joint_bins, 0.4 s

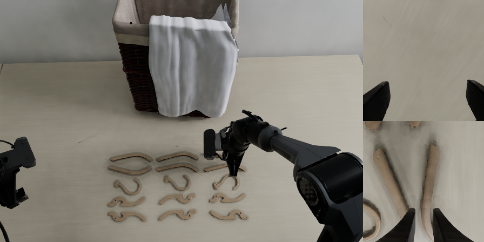R joints 24 112 -62 3 38 -64, 323 -148 35, 10 8 -99, 99 -10 9, 17. L joints 30 84 -48 1 58 88, 205 427 124, 2 2 -100, -84 -54 -2, 80. Camera -2 3 855, 48 -1 -88, 0 -100 1

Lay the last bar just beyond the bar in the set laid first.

111 99 139 128 151 132 185 128 128 128 128 128 128 205
